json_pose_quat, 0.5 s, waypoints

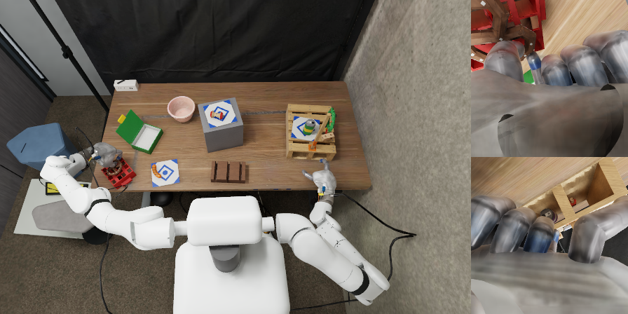R 387 -424 90, 72 44 -53, -45 88 12, 95, tips -57 -118 216, -67 -232 217, -19 -163 137, 1 -167 131, 22 -172 125. L 479 556 86, 0 0 -100, 96 -27 0, 9, tips -37 151 211, -39 184 214, -11 152 136, 10 155 132, 31 158 127. Camera -188 -30 1350, 46 -1 -89, -4 -100 -1
{"right": {"position": [0.387, -0.424, 0.090], "rotation": [0.455, -0.179, 0.857, 0.163], "gripper": 0.095, "thumb": [-0.057, -0.118, 0.216], "index": [-0.067, -0.232, 0.217], "middle": [-0.019, -0.163, 0.137], "ring": [0.001, -0.167, 0.131], "little": [0.022, -0.172, 0.125]}, "left": {"position": [0.479, 0.556, 0.086], "rotation": [0.000, -0.795, -0.606, -0.002], "gripper": 0.009, "thumb": [-0.037, 0.151, 0.211], "index": [-0.039, 0.184, 0.214], "middle": [-0.011, 0.152, 0.136], "ring": [0.010, 0.155, 0.132], "little": [0.031, 0.158, 0.127]}}

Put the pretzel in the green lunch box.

{"right": {"rotation": [0.454, -0.178, 0.857, 0.164]}, "left": {"position": [0.557, 0.517, 0.111], "rotation": [-0.032, -0.660, -0.749, -0.045], "gripper": 0.000}}
